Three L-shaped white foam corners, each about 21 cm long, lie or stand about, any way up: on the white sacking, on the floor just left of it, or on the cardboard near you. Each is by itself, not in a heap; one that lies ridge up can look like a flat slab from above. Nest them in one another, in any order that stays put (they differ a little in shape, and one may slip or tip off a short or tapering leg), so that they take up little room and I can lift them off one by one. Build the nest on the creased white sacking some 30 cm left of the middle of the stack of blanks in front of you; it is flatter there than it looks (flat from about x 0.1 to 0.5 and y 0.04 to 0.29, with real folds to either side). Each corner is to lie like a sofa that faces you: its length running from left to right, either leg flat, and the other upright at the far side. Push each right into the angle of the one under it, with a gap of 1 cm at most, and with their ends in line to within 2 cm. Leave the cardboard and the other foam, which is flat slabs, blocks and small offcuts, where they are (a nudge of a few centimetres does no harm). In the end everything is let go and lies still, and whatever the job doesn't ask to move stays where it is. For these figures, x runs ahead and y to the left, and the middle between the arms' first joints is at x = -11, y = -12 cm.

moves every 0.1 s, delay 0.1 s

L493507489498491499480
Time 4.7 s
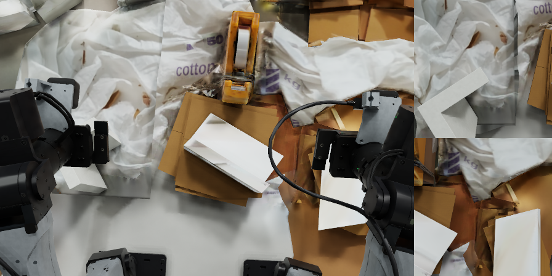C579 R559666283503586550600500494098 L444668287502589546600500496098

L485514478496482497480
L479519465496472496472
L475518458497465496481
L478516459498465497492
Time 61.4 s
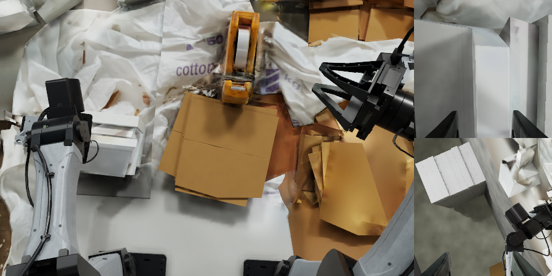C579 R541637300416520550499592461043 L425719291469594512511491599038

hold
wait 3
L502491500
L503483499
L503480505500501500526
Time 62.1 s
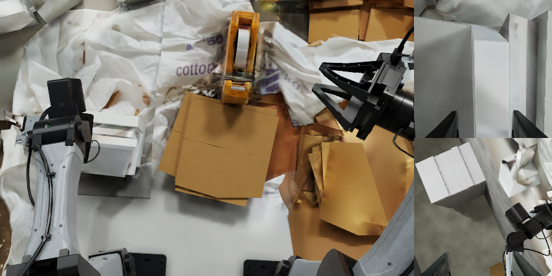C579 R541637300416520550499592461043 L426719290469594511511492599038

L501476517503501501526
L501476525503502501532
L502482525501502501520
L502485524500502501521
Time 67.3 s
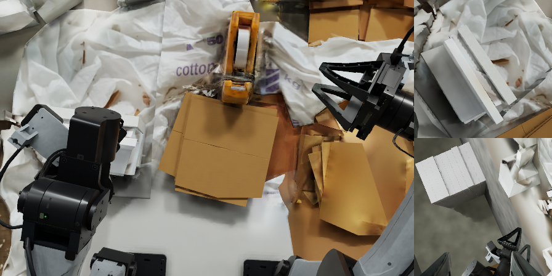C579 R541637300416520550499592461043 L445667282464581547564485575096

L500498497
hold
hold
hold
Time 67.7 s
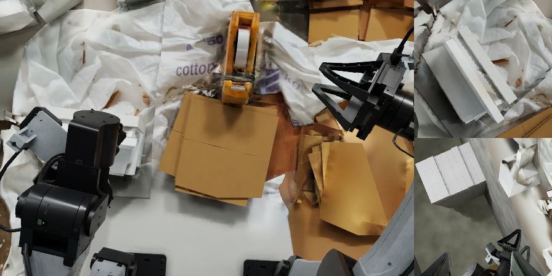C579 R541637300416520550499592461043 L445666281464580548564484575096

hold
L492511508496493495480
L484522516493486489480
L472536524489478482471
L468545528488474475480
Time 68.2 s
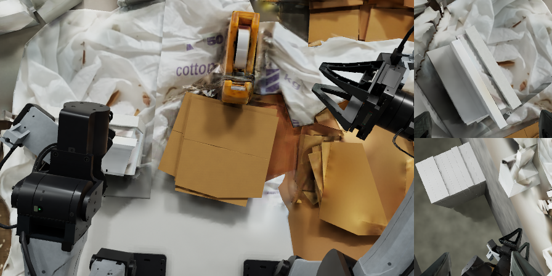C579 R541637300416520550499592461043 L441670283463584540557486581071

L459549527491469470471
L454552525494465466479
L450553519498463465470
L449554515500463464480
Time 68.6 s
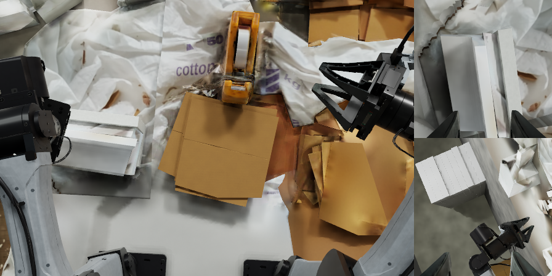C579 R541637300416520550499592461043 L423686290476596515520490598031

L449554508503463466475
L449555505506464468484
L460558502507470472500
L469563499506475476500
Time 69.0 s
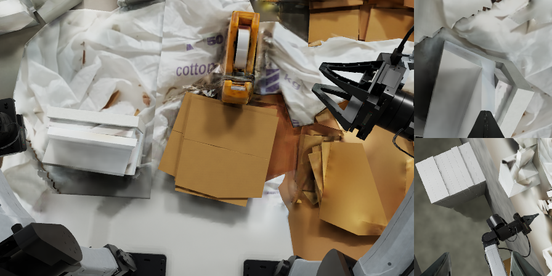C579 R541637300416520550499592461043 L403704291501600509476492597000

L492567498504484482500
L507569497501491486500
L518560496500495489500
L520553495499497491500
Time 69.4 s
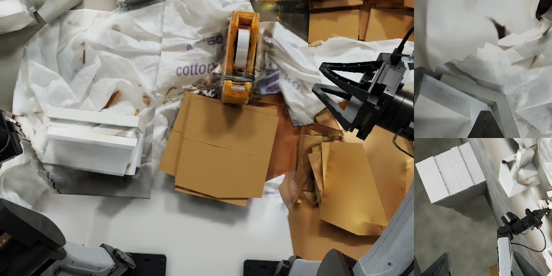C579 R541637300416520550499592461043 L396722291510598515461490592000

L517536495499497492500
L513523496499497492500
L510514499499497494500
L509513499499498494500
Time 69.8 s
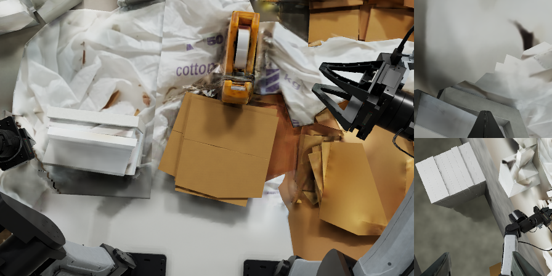C579 R541637300416520550499592461043 L398730290512598514460492591000

L509513499499498494500
L508513499499498494500
L507512499499498495500
L505508499500499496500
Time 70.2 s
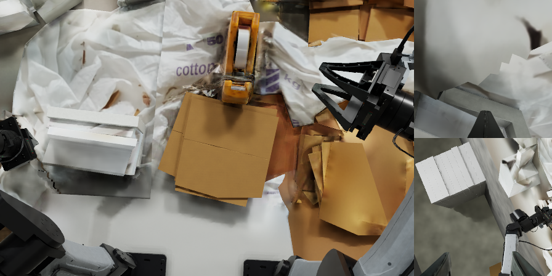C579 R541637300416520550499592461043 L399732290515598514459493591000

L503503500
hold
hold
hold
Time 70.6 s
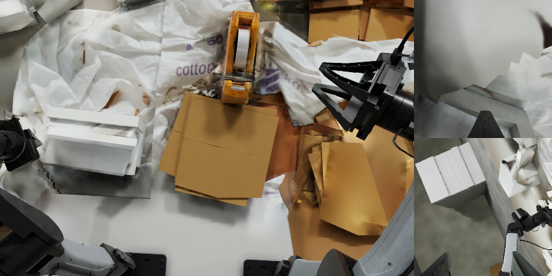C579 R541637300416520550499592461043 L401733290517597514458494591000

hold
L501500498
L504499498500499501500
L507499498
L508496499
L505493501
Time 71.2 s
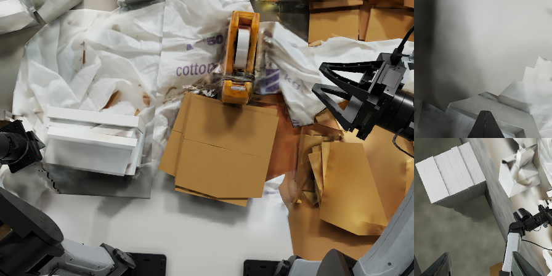C579 R541637300416520550499592461043 L402735289519597513457496590000

L504490502502500503500
L503488502502500503500
L504487502502501503500
L503486503503501504500
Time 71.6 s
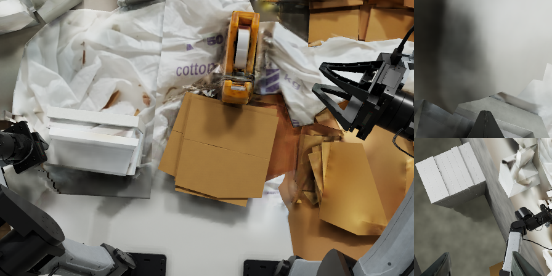C579 R541637300416520550499592461043 L404737288520597512457498590000

L503486502503500504500
L502486502503500504500
L501486502503500504500
L499487502503500504500
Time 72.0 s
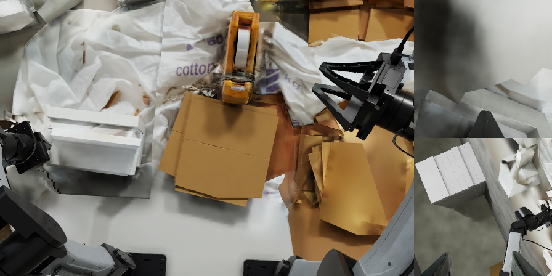C579 R541637300416520550499592461043 L406736288520597512457498590000

L499487502503501504500
L498487503503501504500
L498487503503501504500
L498489502502501503500
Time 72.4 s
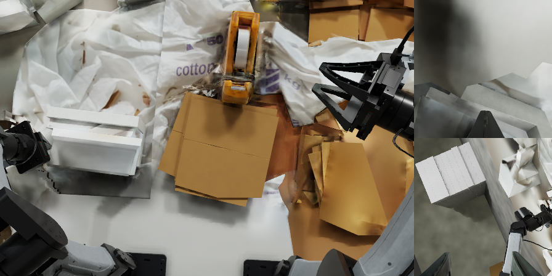C579 R541637300416520550499592461043 L406735288519597513457496590000

L499494501
L499498500
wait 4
L499498501
L499498501
L498498501
L498498502
L498498502
L498498502
L499499501
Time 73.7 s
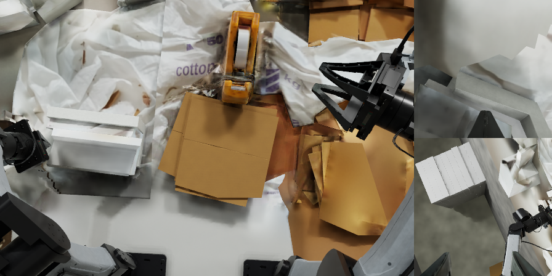C579 R541637300416520550499592461043 L406733289517597515457494590000

hold
hold
L496497501
L493495501
L492485501
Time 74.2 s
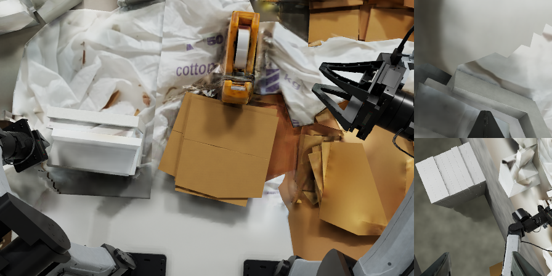C579 R541637300416520550499592461043 L405732289517597515458494590000

L493478499
L494466499
L494456500
L494453500502499502500
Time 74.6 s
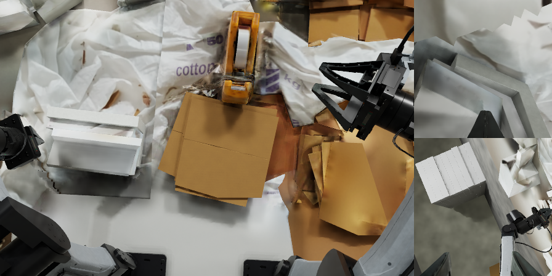C579 R541637300416520550499592461043 L405723290519597512459496591000

L495454501503499503500
L500453494505504504500
L505451487507509504500
L509451481510514506500
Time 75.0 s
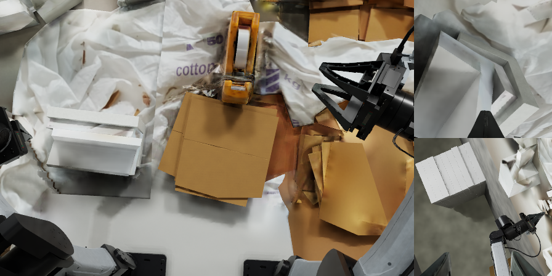C579 R541637300416520550499592461043 L406707289517597514461494592000

L510453480513517507500
L512462480512517507500
L512469483510517506500
L508483490507511503500
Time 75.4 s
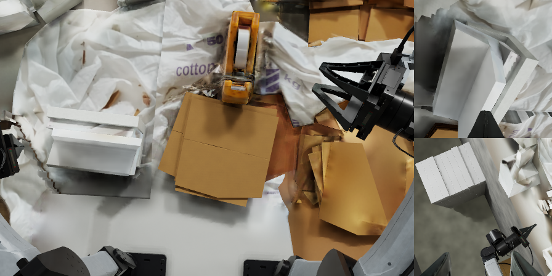C579 R541637300416520550499592461043 L409691281512597522478481596000

L502494497504506500500
L499501501502503498500
L498502501
L498502501
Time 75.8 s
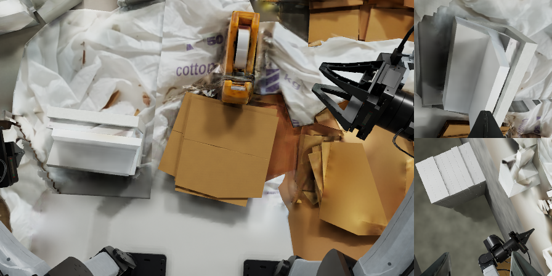C579 R541637300416520550499592461043 L411688279511596524486477596000

L498503501501499497500
L498503502
L499503502
L499504502
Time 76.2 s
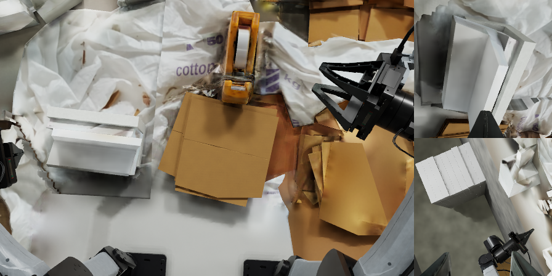C579 R541637300416520550499592461043 L411687279512596526486476596000

L499503501
hold
hold
hold
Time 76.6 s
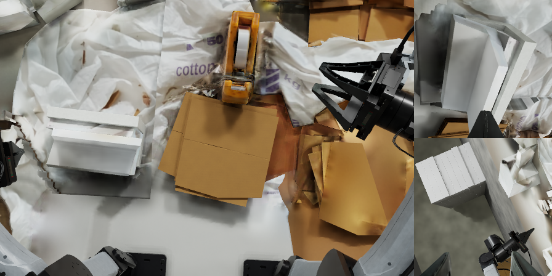C579 R541637300416520550499592461043 L411688279513596525485476596000

hold
L500500500500500500540
L500500500500500500540
L500500500500500500540
L500500500500500500521
L500500500500500500511
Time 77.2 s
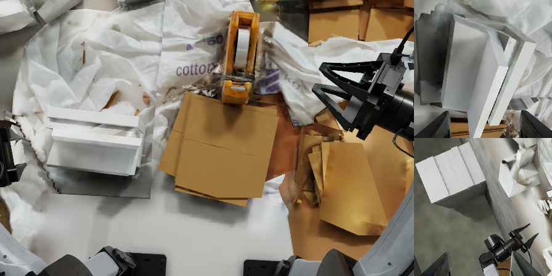C579 R541637300416520550499592461043 L411688279513596525485477596054

hold
hold
hold
hold
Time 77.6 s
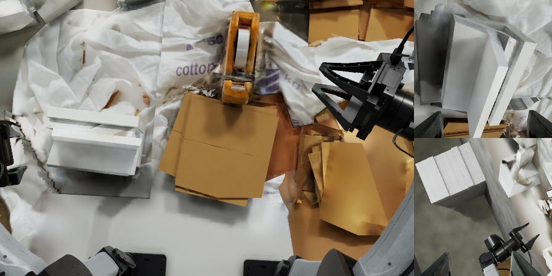C579 R541637300416520550499592461043 L411688279513596525485477596060

hold
hold
hold
hold
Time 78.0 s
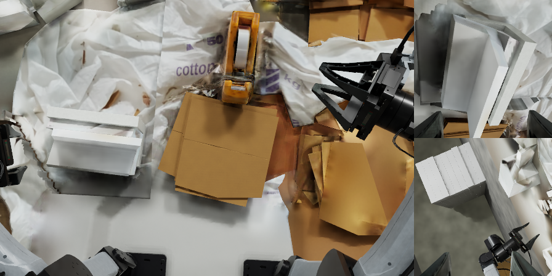C579 R541637300416520550499592461043 L411688279513596525485477596060

hold
hold
hold
hold
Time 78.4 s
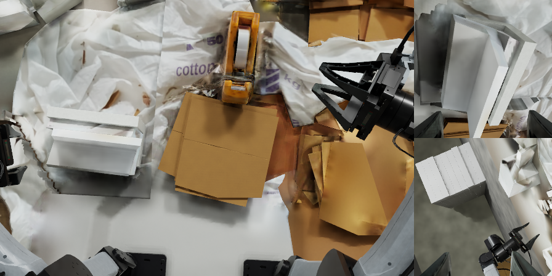C579 R541637300416520550499592461043 L411688279513596525485477596060

hold
hold
hold
hold
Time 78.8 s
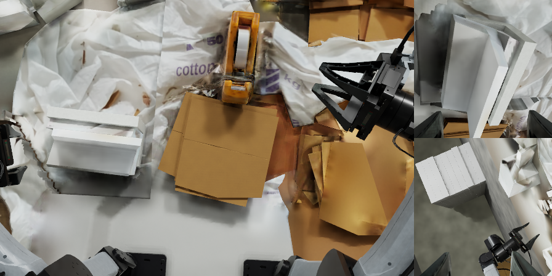C579 R541637300416520550499592461043 L411688279513596525485477596060

done
